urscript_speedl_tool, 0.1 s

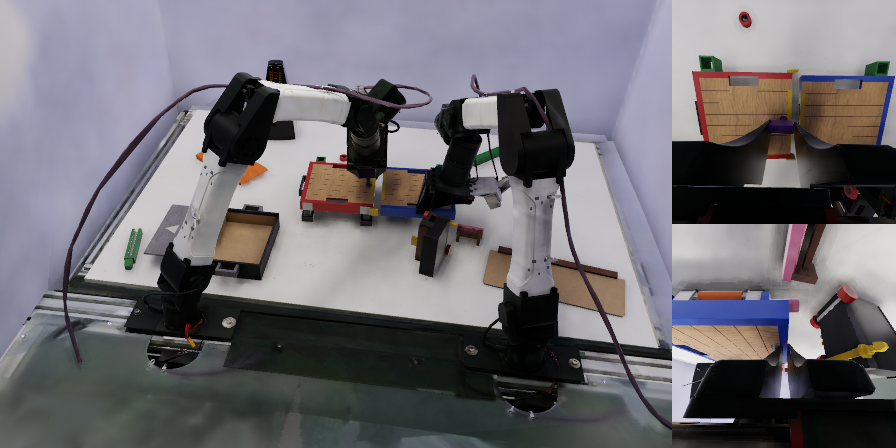R 190 802 1030, -18 98 1, -10 -1 -100, 6. L 73 768 1124, 10 77 63, 99 -5 -10, 34. Camera 863, 0 63 77, 100 0 0

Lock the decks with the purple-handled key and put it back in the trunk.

speedl(in_tool([0.000, 0.000, 0.000, 0.00, 0.00, 0.00]), a=5) # right
rq_move(255) # right
speedl(in_tool([0.000, 0.000, 0.000, 0.00, 0.00, 0.00]), a=5) # left
rq_move(204) # left
